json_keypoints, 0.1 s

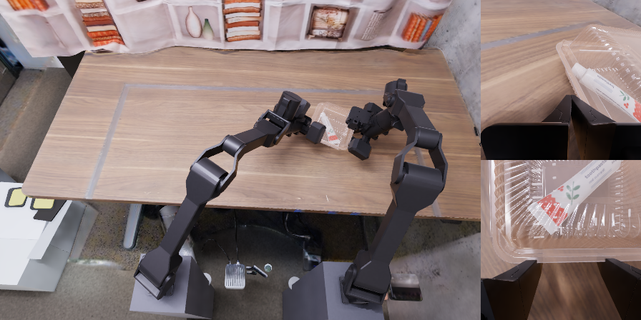R 451 -302 39, 21 29 -93, 91 -41 7, 56. L 515 -166 43, 55 -67 -50, -67 -71 22, 0. Camera -90 43 826, 49 2 -87, 4 -100 0
{"right": {"points": [426.1, -337.1, 151.1, 416.6, -286.0, 36.4, 485.6, -317.5, 41.9]}, "left": {"points": [449.0, -85.5, 103.7, 508.0, -172.9, 45.6, 521.4, -158.7, 41.2]}}

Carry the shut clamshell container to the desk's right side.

{"right": {"points": [426.6, -335.2, 146.9, 417.2, -283.1, 32.6, 486.5, -314.6, 38.0]}, "left": {"points": [446.5, -88.5, 99.7, 504.1, -176.8, 41.6, 517.6, -162.8, 37.1]}}
